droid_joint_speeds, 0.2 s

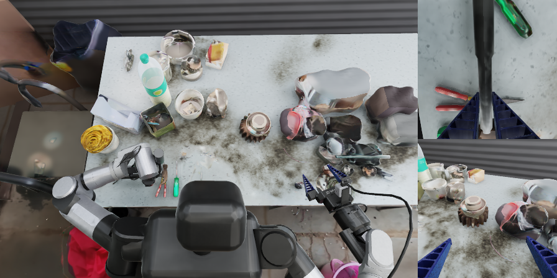R joints 75 -51 -52 -124 11 -42 -10, 242 -427 258, 90 34 -27, 36 -93 2, 103. L joints -46 68 -43 -132 71 102 -72, 264 250 67, -1 19 -98, 100 4 0, 19. Camera 52 -25 1171, 33 1 -94, 0 -100 -1

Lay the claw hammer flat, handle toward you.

[0.00, 0.00, 0.00, 0.00, 0.00, 0.00, 0.00, 0.00, -0.34, -0.19, -0.17, 0.59, 0.29, -0.04, -1.49, 1.00]
